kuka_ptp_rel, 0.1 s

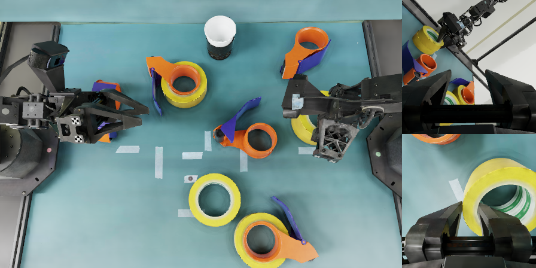R joints -11 -14 51 1 52 9, 40 -248 73, 0 1 -100, 95 -33 0, 20. L joints 12 -25 70 19 -47 -64, 27 127 235, -1 -100 -1, -63 0 77, 50. Camera -135 -4 679, 28 4 -96, 1 -100 -4

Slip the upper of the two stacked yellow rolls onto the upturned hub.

R: PTP_REL {A1 -0.06, A2 -0.61, A3 -0.71, A4 0.01, A5 1.64, A6 0.41}
R: GRIP(0.0)
L: GRIP(49.6)
